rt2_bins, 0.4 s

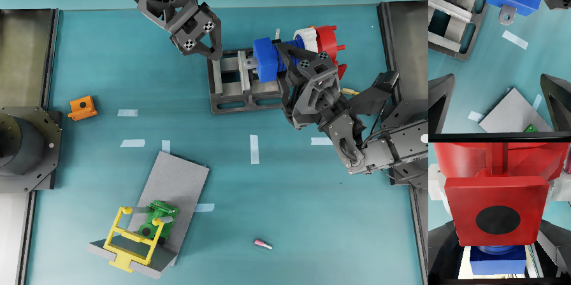R 111 -109 216, 89 41 -22, -20 -8 -98, 48. L 109 22 286, -11 -49 -87, -84 -43 35, 75. Camera -142 2 673, 23 2 -97, -1 -100 -2

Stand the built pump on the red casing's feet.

0 122 142 129 181 149 118 138 128 128 128 128 128 128 5
